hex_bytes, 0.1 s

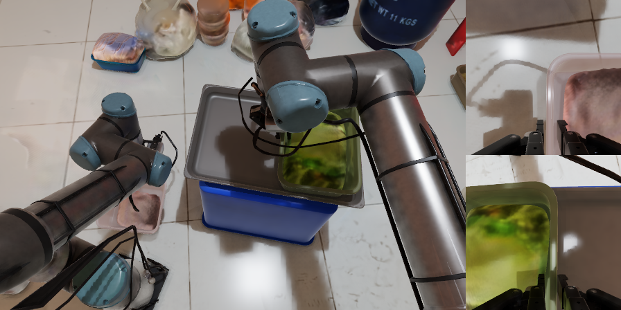R 124 642 385, 20 98 -3, -97 20 13, 19. L -275 958 402, -3 97 -22, -12 -22 -97, 19. Camera 1016, 1 89 45, 100 -1 0

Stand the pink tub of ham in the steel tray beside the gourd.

7E67317968008008008E48018078007FB7F97FEFEF
